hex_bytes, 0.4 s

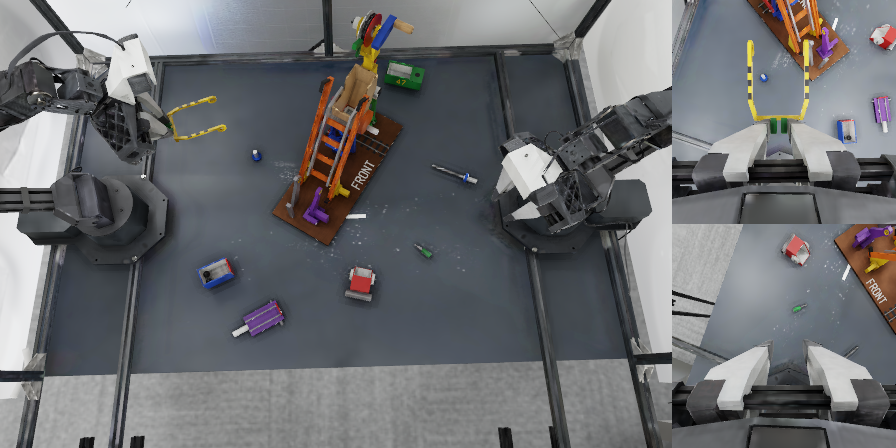R 260 679 245, -44 88 -20, -42 0 91, 31. L -298 670 380, 47 86 18, 35 0 -94, 18. Camera 968, -1 95 30, 100 1 0

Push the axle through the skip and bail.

7429B79E172A6929CC7AB800800800800800800FFF
